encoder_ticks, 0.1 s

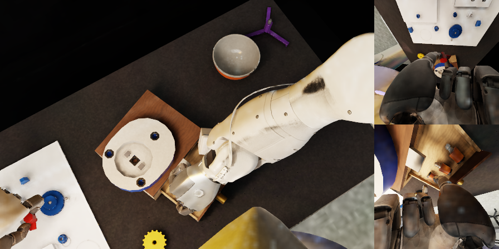R joints 115 -17 -63 106 -140 -29 -3, 315 -27 58, 23 11 -97, 14 -99 -7, 28, tips -43 -76 195, -40 -113 198, -22 -78 99, -2 -81 93, 16 -87 81. L joints 120 -73 -39 101 -119 5 36, 413 275 200, 0 0 -100, 71 -70 0, 16, tips -40 83 188, -40 112 194, -20 79 100, 0 81 94, 18 85 83. Camera 222 31 955, 26 -15 -95, -50 -86 0
3356,1855,1328,3255,456,1723,2010,28,-43,-76,195,-40,-113,198,-22,-78,99,-2,-81,93,16,-87,81,3418,1213,1608,3197,691,2102,2457,16,-40,83,188,-40,112,194,-20,79,100,0,81,94,18,85,83

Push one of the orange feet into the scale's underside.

3352,1856,1328,3251,455,1722,2010,27,-44,-75,195,-40,-113,198,-22,-78,99,-2,-81,93,16,-87,81,3418,1213,1608,3197,691,2102,2457,0,-40,83,188,-40,112,194,-20,79,100,0,81,94,18,85,83
